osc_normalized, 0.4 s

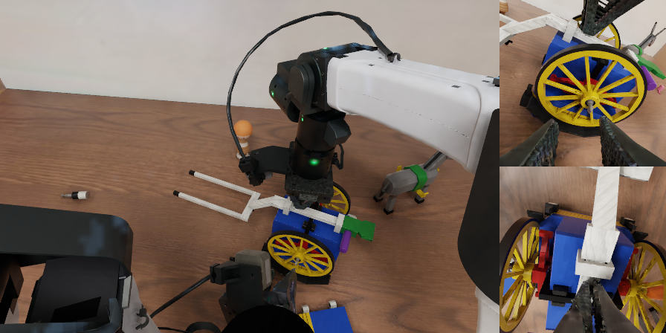R 331 -65 130, 1 0 -100, 100 -4 1, 0. L 212 -37 87, 89 -38 -25, -25 -86 44, 30. Camera -25 2 567, 70 4 -71, 9 -100 3

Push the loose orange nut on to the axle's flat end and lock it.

[0.004, 0.000, 0.000, 0.000, 0.000, 0.000, 1.00, 0.104, 0.600, -0.059, 0.671, 0.195, -0.073, 0.33]
